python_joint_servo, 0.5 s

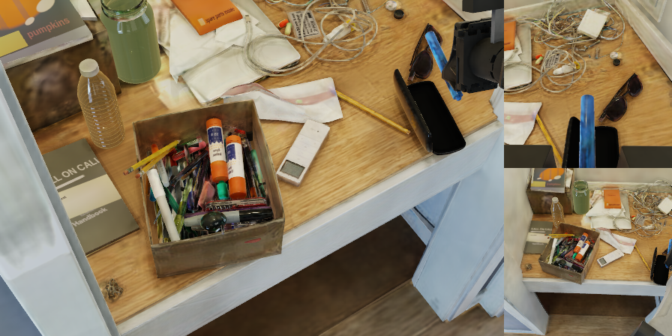R joints -31 137 125 -25 -20 -8, 565 -277 148, 82 -9 -56, -17 -98 -9, 12. Camera 72 322 940, 50 -25 -83, -45 -89 0
arm.servo_j([-0.540, 2.395, 2.185, -0.439, -0.352, -0.147])
arm.gripper.move(0.012)

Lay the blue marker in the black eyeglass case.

arm.servo_j([-0.559, 2.500, 2.164, -0.399, -0.342, -0.166])
arm.gripper.move(0.000)
